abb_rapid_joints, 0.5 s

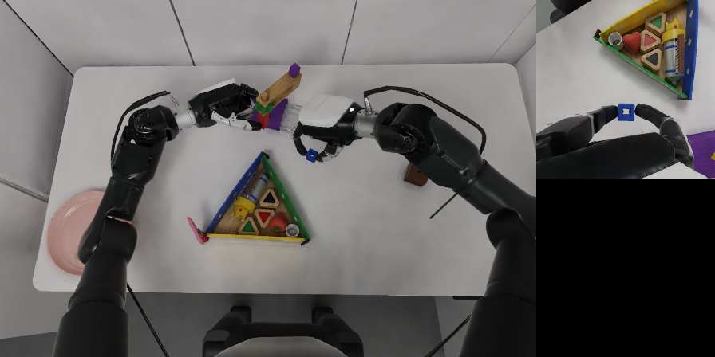R joints -51 -39 47 0 -9 -1 44, 434 -80 138, -32 9 -94, 50 86 -8, 18, tips -11 133 169, -8 174 167, -14 119 104, -35 126 109, -55 129 107. L joints -46 22 -26 38 -26 2 -50, 496 19 178, -59 -80 -8, 81 -59 -3, 14, tips 2 132 172, 0 169 169, 10 120 106, 31 124 110, 49 127 105. Camera 150 -7 849, 32 2 -95, -2 -100 -3
T_ROB_R: MoveAbsJ [-50.6,-39.2,47.1,-0.3,-8.7,-0.6,44.0], vmax, fine, tool0;
T_ROB_R: g_MoveTo 17.9;
T_ROB_R: Set_thumb [-10.5,132.9,168.8];
T_ROB_R: Set_index [-8.1,174.4,167.0];
T_ROB_R: Set_middle [-13.7,119.1,104.2];
T_ROB_R: Set_ring [-34.7,125.6,109.1];
T_ROB_R: Set_little [-54.6,129.3,106.5];
T_ROB_L: MoveAbsJ [-46.0,21.8,-25.7,38.4,-25.7,2.5,-50.1], vmax, fine, tool0;
T_ROB_L: g_MoveTo 14.2;
T_ROB_L: Set_thumb [2.2,131.9,172.0];
T_ROB_L: Set_index [-0.1,168.9,168.8];
T_ROB_L: Set_middle [10.4,120.4,106.5];
T_ROB_L: Set_ring [30.7,123.8,110.2];
T_ROB_L: Set_little [48.7,127.5,104.9];

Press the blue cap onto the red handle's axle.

T_ROB_R: MoveAbsJ [-67.5,-38.0,43.9,-2.4,-0.5,11.6,55.4], vmax, fine, tool0;
T_ROB_R: g_MoveTo 0.0;
T_ROB_R: Set_index [-8.1,174.3,167.0];
T_ROB_L: MoveAbsJ [-46.3,21.7,-25.7,38.6,-25.7,2.4,-50.0], vmax, fine, tool0;
T_ROB_L: g_MoveTo 0.0;
T_ROB_L: Set_thumb [2.2,131.6,172.1];
T_ROB_L: Set_index [-0.1,168.5,168.7];
